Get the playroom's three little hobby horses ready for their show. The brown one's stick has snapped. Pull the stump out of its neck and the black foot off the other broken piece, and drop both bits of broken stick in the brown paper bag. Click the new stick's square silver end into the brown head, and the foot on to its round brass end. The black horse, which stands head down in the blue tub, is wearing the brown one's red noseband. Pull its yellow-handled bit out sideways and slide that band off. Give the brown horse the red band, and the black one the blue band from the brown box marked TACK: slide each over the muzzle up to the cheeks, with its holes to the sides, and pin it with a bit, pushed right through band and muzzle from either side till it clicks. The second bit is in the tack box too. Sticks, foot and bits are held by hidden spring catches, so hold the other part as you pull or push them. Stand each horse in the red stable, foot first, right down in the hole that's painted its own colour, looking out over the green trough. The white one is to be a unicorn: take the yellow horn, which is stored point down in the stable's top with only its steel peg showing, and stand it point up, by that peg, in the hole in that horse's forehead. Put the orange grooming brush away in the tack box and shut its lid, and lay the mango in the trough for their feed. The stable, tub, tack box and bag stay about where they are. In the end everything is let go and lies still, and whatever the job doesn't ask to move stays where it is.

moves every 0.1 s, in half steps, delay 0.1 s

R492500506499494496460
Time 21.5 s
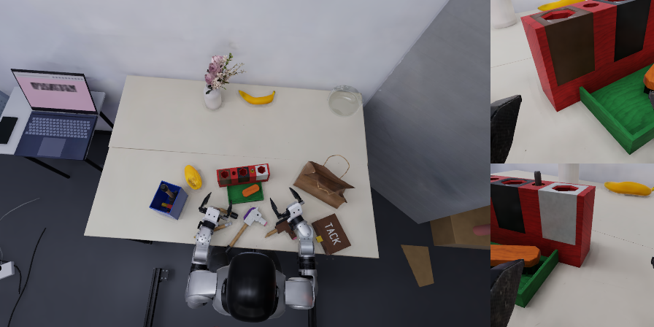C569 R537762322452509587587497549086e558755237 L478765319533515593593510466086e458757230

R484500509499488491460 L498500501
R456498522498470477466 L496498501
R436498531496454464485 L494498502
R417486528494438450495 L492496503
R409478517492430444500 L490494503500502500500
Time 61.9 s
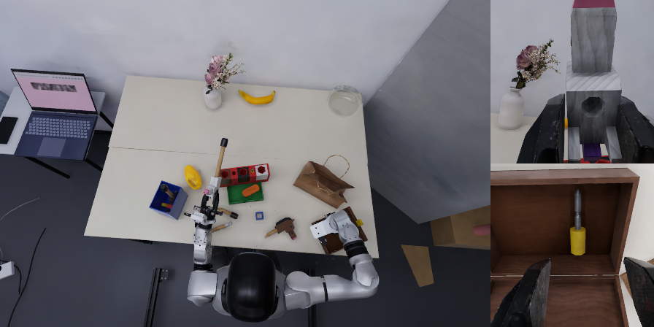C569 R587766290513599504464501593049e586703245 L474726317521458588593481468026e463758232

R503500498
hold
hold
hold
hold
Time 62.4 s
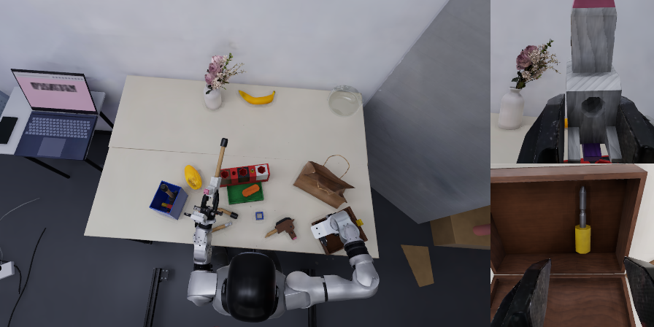C569 R587766289513599504465501594049e586704245 L474726317521458588593481468026e463758232

R507518503503500500486
R516536505503498500486
R519554509503498500492
R517562510
R515554507
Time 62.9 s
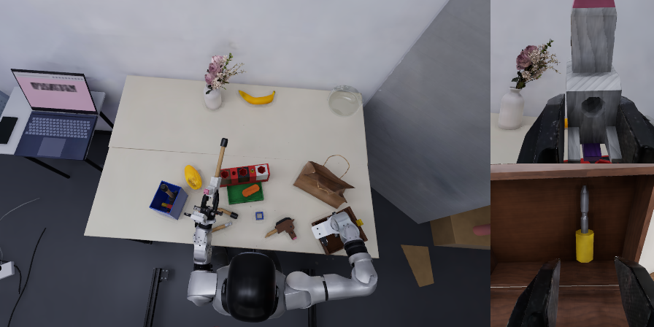C569 R589774290512599504465500594036e586706247 L474726317521458588593481468026e463758232

R511544505
R508528501
R506520501
R503510500
R498506501
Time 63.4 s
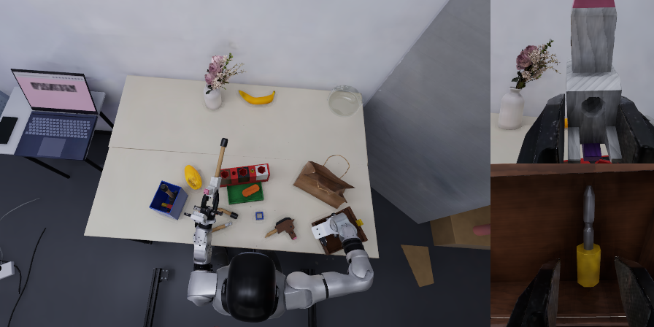C569 R591780291513599505465500594036e586710249 L474726317521458588593481468026e463758232

hold
hold
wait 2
R498502501502498499464
R498502501502498499464
R500500500500500500479
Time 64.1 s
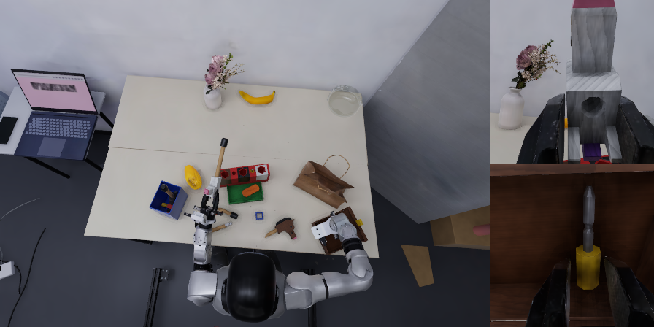C569 R591780291513599505465500594014e586710248 L474726317521458588593481468026e463758232

R502500499500500500487
R500500500500500500487
R500500500500500500487
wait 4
R500490500
R500480500
R492450496503494500490
R484424495505490504490
R453406480512468506490
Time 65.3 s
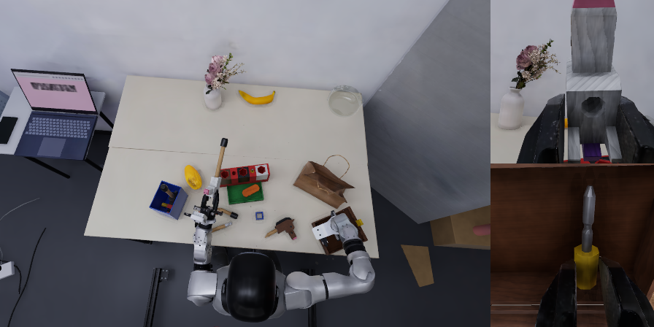C569 R592773290514599507463499593014e586705245 L474726317521458588593481468026e463758232

R423406469518448511490
R392414457524426512490
R370424454525414517490
R359438452526406516490
R352450449523400515490
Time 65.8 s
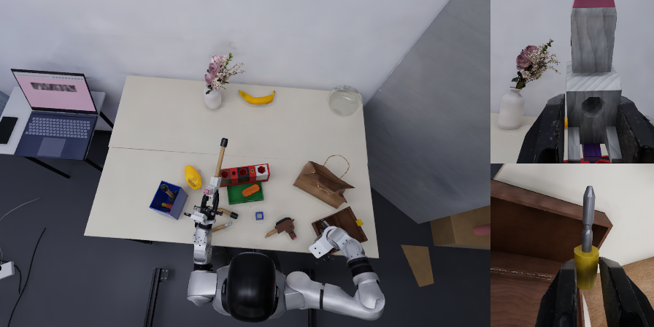C569 R571753282497596528424480562014e582691232 L474726317521458588593481468026e463758232

R353470454521398512490
R356488451517396507490
R362510460512398503490
R364516476517396500490
R371530492516398495490
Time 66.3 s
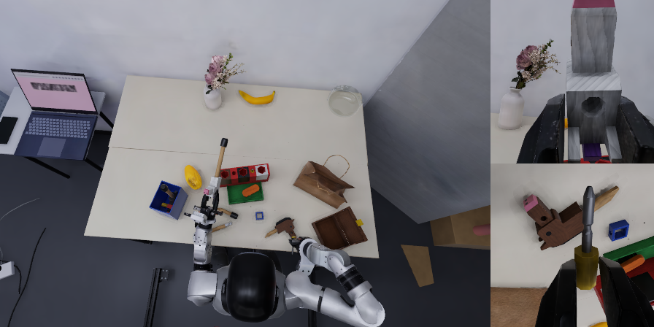C569 R539750274466590527406469485014e580693235 L474726317521458588593481468026e463758232

R381538507519402489490
R392548524517406483490
R405558537517408475490
R419572549515410467490
R427578556516412461490
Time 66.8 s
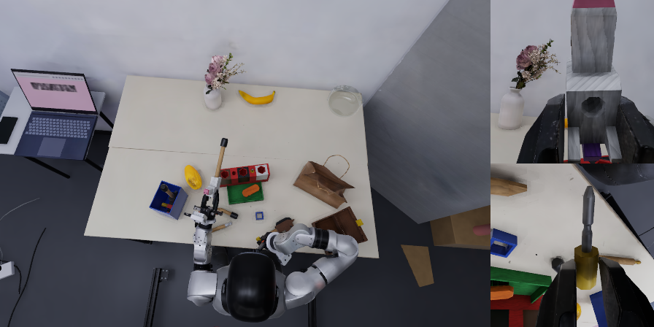C569 R511760277460591508444482419014e572712270 L474726317521458588593481468026e463758232

R441578558515420457490
R450576561515428457490
R473564552513452466490
R487552544512472476490
R501536529509490489490
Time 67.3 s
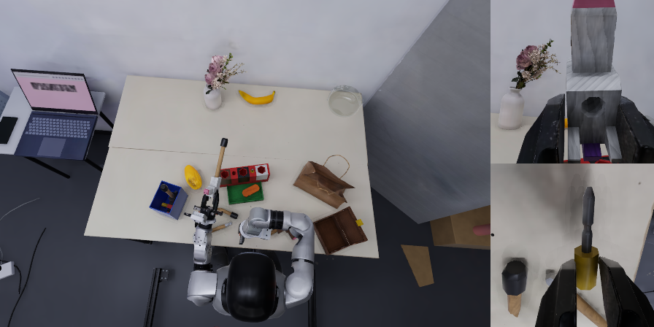C569 R500776286483598500486497401014e546718284 L474726317521458588593481468026e463758232

R499530516506494495490e488492501
R499518508e497486502
R495510504
R494504502
R494498502
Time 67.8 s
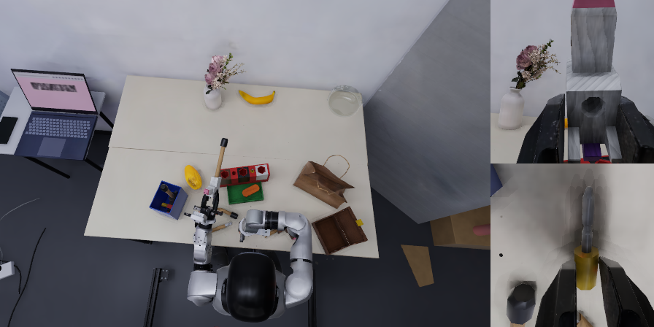C569 R501780288485599501488500401014e543718285 L474726317521458588593481468026e463758232

R494496502
R494496502
R494496502
R494496502
R496496501
hold
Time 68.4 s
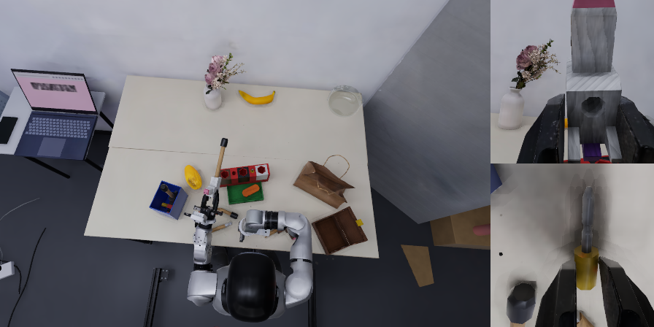C569 R500780288485599502489500401014e543718285 L474726317521458588593481468026e463758232

hold
hold
R498500501501500502520
R498500501501500502520
R498500501500500500516
hold
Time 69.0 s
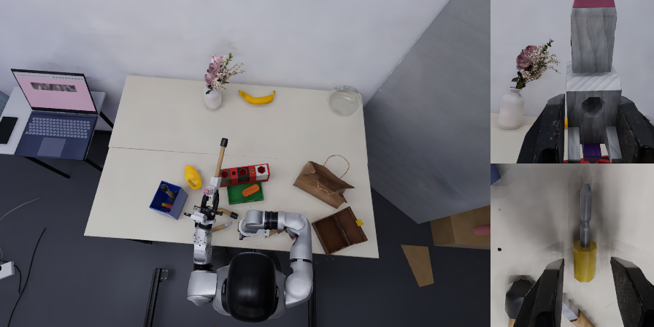C569 R500780288484599502489500401033e543718285 L474726317521458588593481468026e463758232

hold
hold
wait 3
R502492499
R503482500
R505450496494506509500
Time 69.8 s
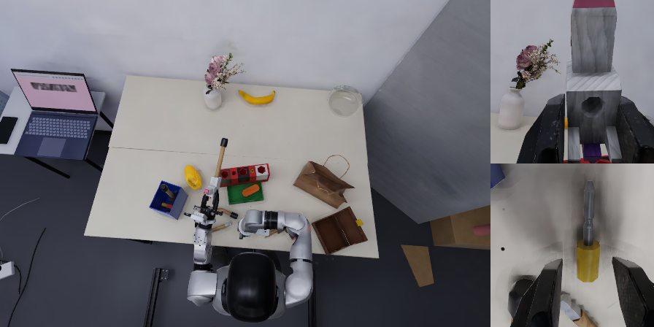C569 R500779288485599503489501401033e545716285 L474726317521458588593481468026e463758232

R507422493490512517500
R505396484479530532500
R497382475470540547500e586450479
R491386477466558555500e594462469
R480394480465566557500
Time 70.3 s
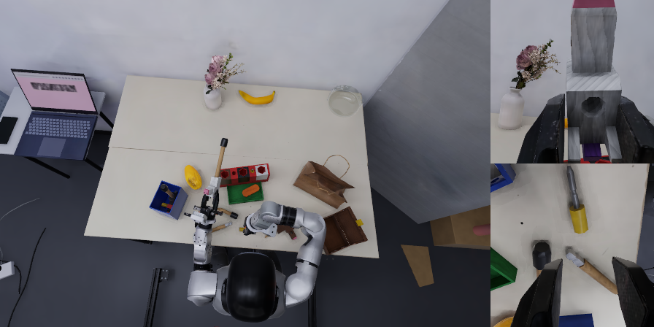C569 R503758288463593498466484407033e557709282 L474726317521458588593481468026e463758232

R473418487464576553500
R474434499465582547500
R475458513465588537500
R480474527465592530500
R485494541466594522500
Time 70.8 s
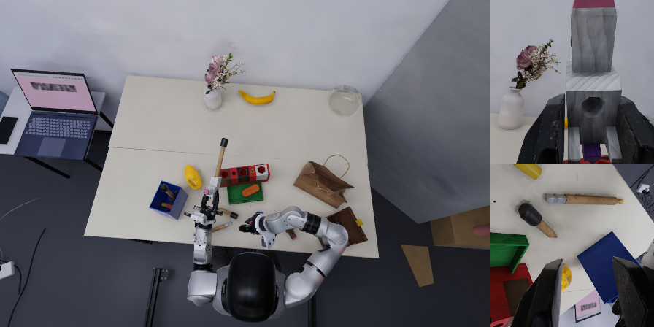C569 R499747289437577511431450448033e570709275 L474726317521458588593481468026e463758232

R495508551466598515500
R504522564466598507500
R511532569464598504500
R522542581462598498500
R530548585459598495500
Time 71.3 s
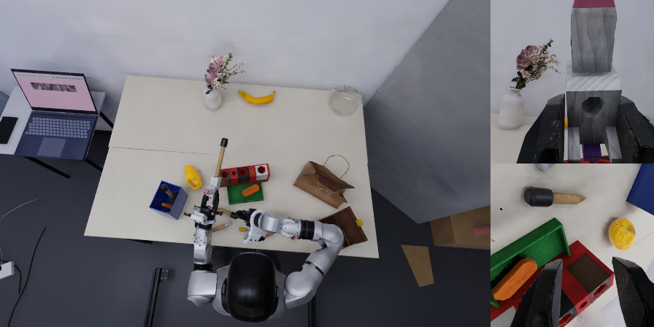C569 R498751302448578534421441516033e566716277 L474726317521458588593481468026e463758232

R541552594457598489500e443530527
R548554596456598487500e436522527
R543544587462584488500
R544536577467572489500
R532522551477548492500
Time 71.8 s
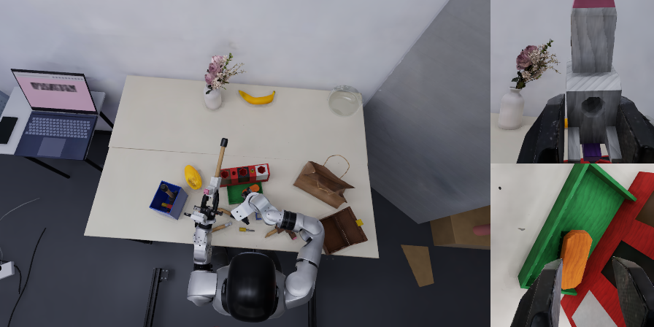C569 R505762320478592533447461575033e555721282 L474726317521458588593481468026e463758232

R524514532485532496500
R513506515492516499500
R505500506497508500500
R500496503
R498494501
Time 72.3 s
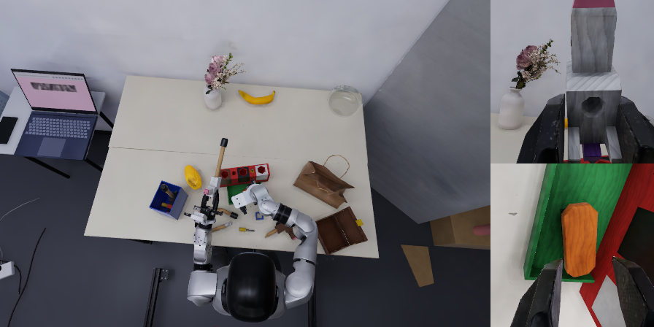C569 R508764324485595529457467584033e550720283 L474726317521458588593481468026e463758232

R498494501
R500496500
hold
hold
hold
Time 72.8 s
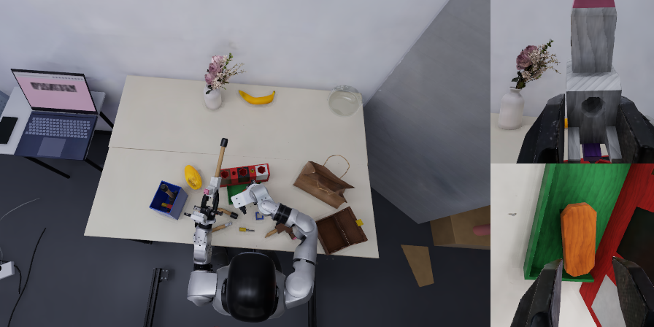C569 R508764324485595529458467585033e550720283 L474726317521458588593481468026e463758232

hold
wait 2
R511516509498498501511
R523532518500496503511
R516554525500496503506
R503568525
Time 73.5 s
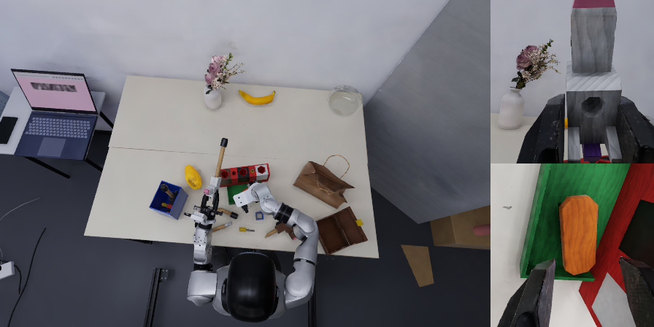C569 R511768327484594529457467584043e550722283 L474726317521458588593481468026e463758232

R494562519
R495554514
R499536508
R498526504
R501516502
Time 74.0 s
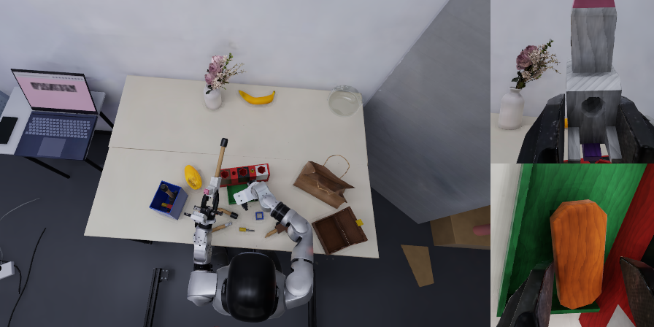C569 R509777330483594529458466584043e547726282 L474726317521458588593481468026e463758232

R500512497
R500510497
R499508496
R499508496
R499508496
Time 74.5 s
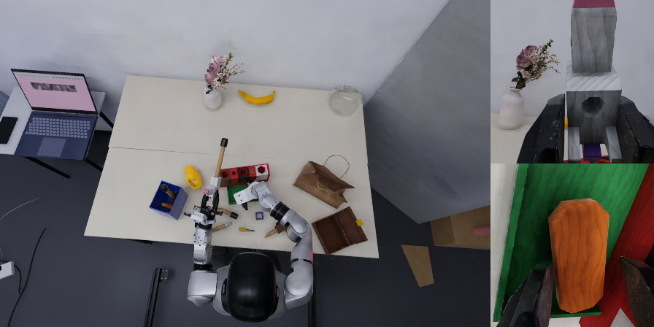C569 R509778330483594529458467584043e546726282 L474726317521458588593481468026e463758232

R500506497
hold
hold
hold
R500500500498500501460
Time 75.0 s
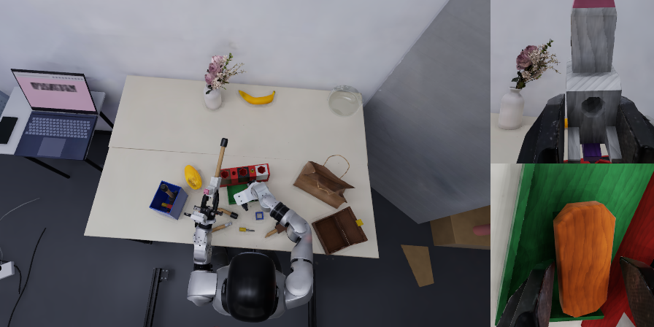C569 R509778330483594529457467584043e546726282 L474726317521458588593481468026e463758232

R500500500498500501460
R500500500500500500467
R500500500500502500467
R500500500500502500467
hold
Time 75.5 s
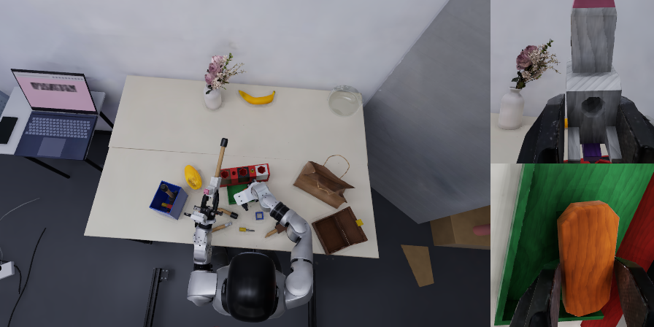C569 R509778330483594529457467584034e546726282 L474726317521458588593481468026e463758232

hold
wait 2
R499490498
R499480498
R511454495500504500490
R522432496500508500490
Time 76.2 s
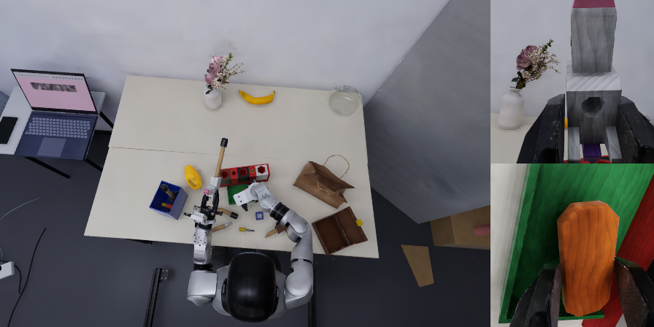C569 R510776329484595528457468584034e549725282 L474726317521458588593481468026e463758232

R556434479500524500490
R581450461500536500490
R609466443502548499490
R616476435503550500490
R621478432504550499490
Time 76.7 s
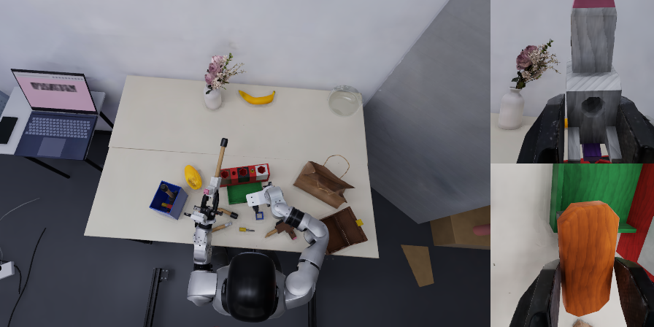C569 R530767320494595530481470593034e564722276 L474726317521458588593481468026e463758232

R620476430504548499490
R619478429504546499490
R620480427504546499490
R621484429506548498490
R621486435506548498490
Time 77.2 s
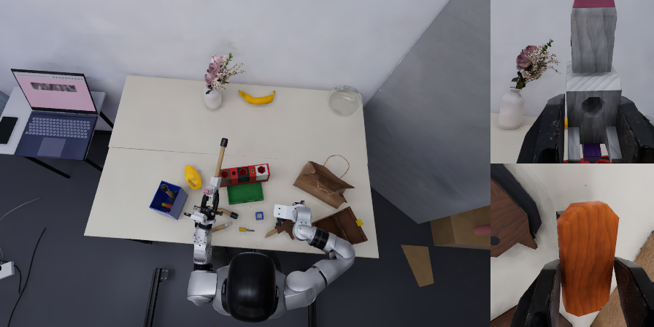C569 R558766302508596528516471594034e580720259 L474726317521458588593481468026e463758232

R624492439508550497490
R626494445509550499490
R612494460510546497490
R598488478513540498490
R569486497514528495490
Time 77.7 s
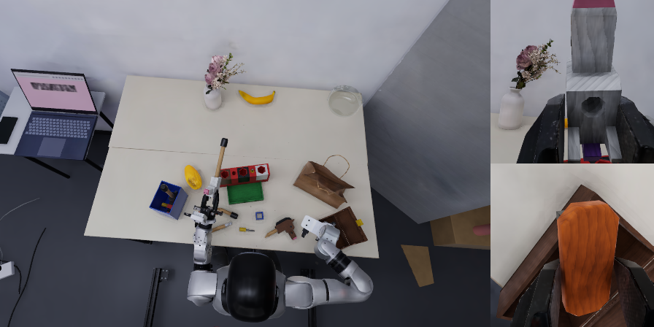C569 R583769286519596522549471582034e587717240 L474726317521458588593481468026e463758232

R550488501509518496490
R527488507506508495490
R517494500
R510496500
R509496499
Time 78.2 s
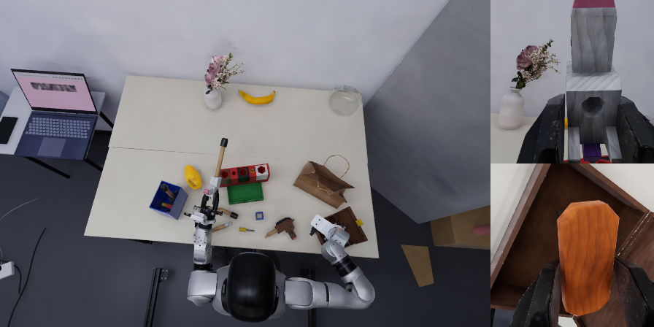C569 R588767286521595524555468577034e588716236 L474726317521458588593481468026e463758232

R509498499
R507498500
R507498500
R504498499
R504498499
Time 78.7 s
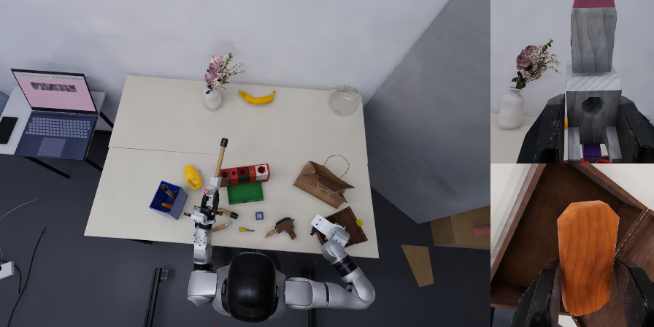C569 R589767286522595524555468577034e588716236 L474726317521458588593481468026e463758232

hold
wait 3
R501508502
R502518503
R504532502500498500490
R503540500
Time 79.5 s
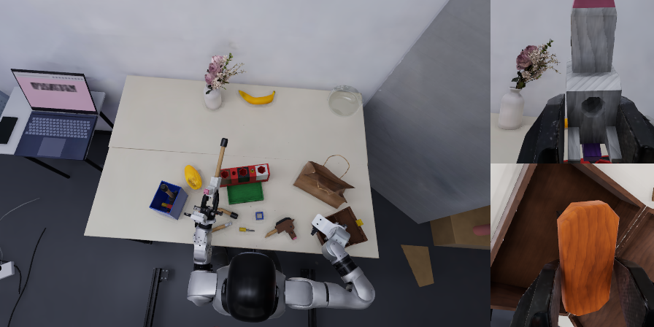C569 R590769287523594525555467577034e587717236 L474726317521458588593481468026e463758232

R501532502
R499528498
R497524500
R497524500
R497522500
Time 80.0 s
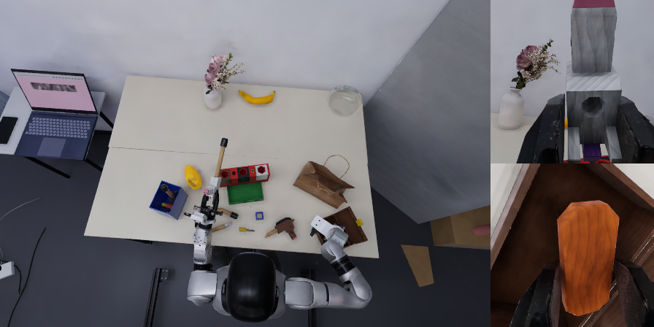C569 R591775286523594525554467577034e587721236 L474726317521458588593481468026e463758232

R496518501
R496518501
R496518501
R496518501
R496512501
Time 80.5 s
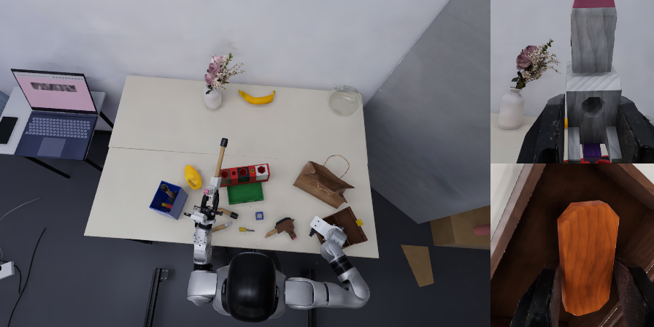C569 R591778287523594525554466577033e587723236 L474726317521458588593481468026e463758232

R493510497
R494508495
R494508495
R492508496
R494508495
R494508495
R494508495
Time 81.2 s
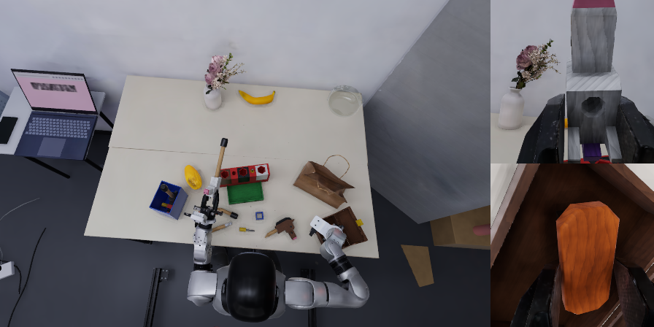C569 R591778287524594526554465577033e586723236 L474726317521458588593481468026e463758232

R494508495
R494506495
R494506495
R494506495498500501514
R494506495498500501512
R494506495498500501510
R496502498
R496502498
R496502498
R496502498
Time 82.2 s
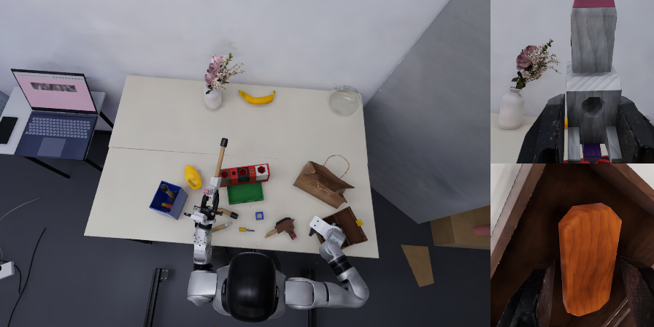C569 R591779287524594526554465577043e586724236 L474726317521458588593481468026e463758232

R499502498
R499492498
R499482498
R497446507502498503500
R504412522507496503500
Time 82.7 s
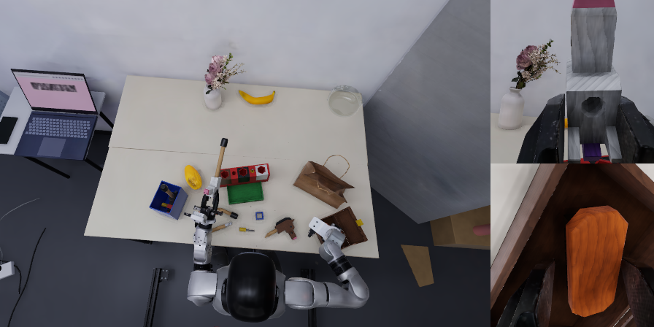C569 R589777286521595523554469578043e587722235 L474726317521458588593481468026e463758232

R506380545521494515500
R504372559528492529500
R526368546546502550500
R548366529557512562500
R570374504569528568500
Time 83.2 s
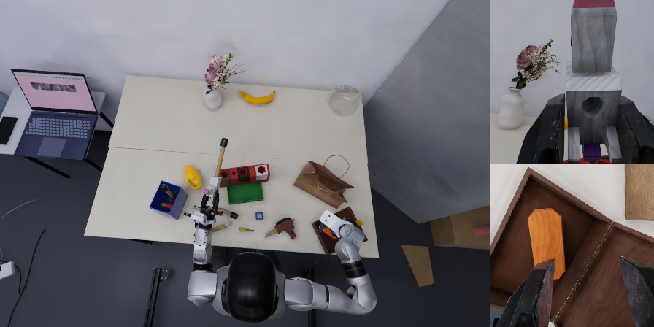C569 R592757290494592539565474572043e587718230 L474726317521458588593481468026e463758232

R576376496577536562500
R564402493570538553500
R551416502565534539500e485526476
R530440510546524523500e491510484
R518456511534516513500
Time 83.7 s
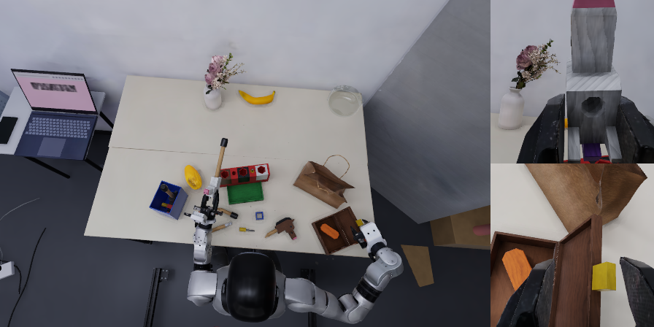C569 R604740289480558579589478540043e583728222 L474726317521458588593481468026e463758232

R508470511520508503500
R506480505510504500500
R504482505505500496500
R502484503
R502486503
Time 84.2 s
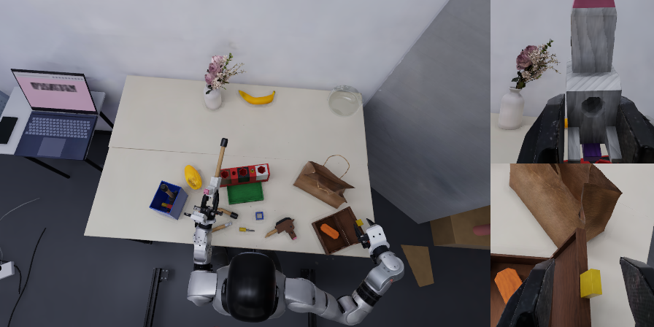C569 R604738290481553583591478535043e583729221 L474726317521458588593481468026e463758232

R502484503
R502488503
R502492503
hold
hold
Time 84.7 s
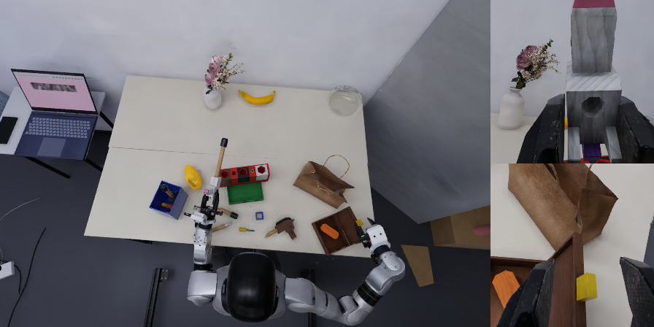C569 R605736290481552584591476535043e583728221 L474726317521458588593481468026e463758232

hold
hold
R501514502500500500515
R502528503502500499515
R502544506502500499508
R504554505
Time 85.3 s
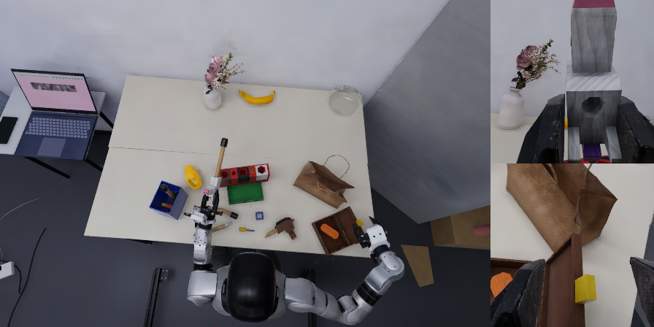C569 R605739291481550585591475535058e582730222 L474726317521458588593481468026e463758232

R497556502
R493556500498498501500
R488548497
R488540497
R479520491
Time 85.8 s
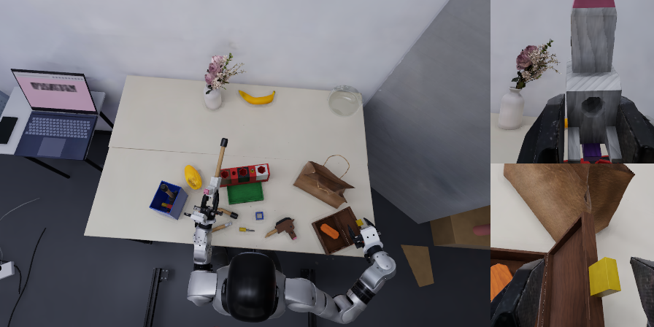C569 R604749291481550585591476535058e579735220 L474726317521458588593481468026e463758232

R468506486
R451496481502498489500
R440494479507500483500
R433502479518500460500
R436512480524500441500
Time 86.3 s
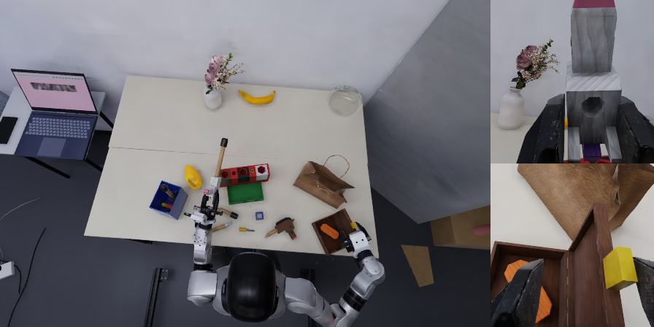C569 R595750287486548587588466533058e571738213 L474726317521458588593481468026e463758232

R436522480529498427500
R432526485528496423500
R439532485519494441500
R444534484512492462500
R453542487513494461500
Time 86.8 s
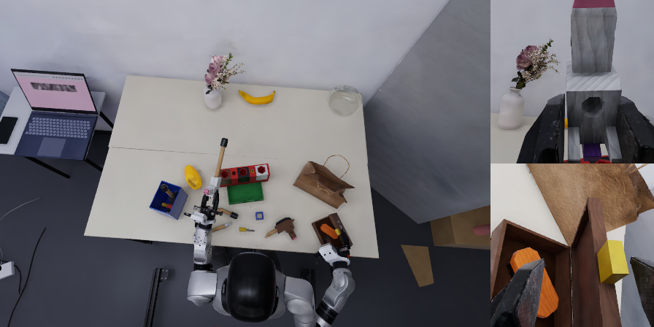C569 R584755282507534594563425522058e553745203 L474726317521458588593481468026e463758232

R456554487520498449500
R464562494512496459500
R467566499505492479500
R480554502501492494500
R486548501
